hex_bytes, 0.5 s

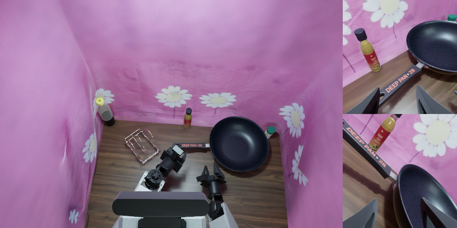R 191 1242 344, -5 18 98, 76 -64 16, 52. L 50 1150 392, 58 39 72, 75 8 -65, 44. Camera 1367, 0 89 45, 100 0 0

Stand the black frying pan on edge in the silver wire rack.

7E270D87279C8F85D867183DA8DA1363A6EA9727EC
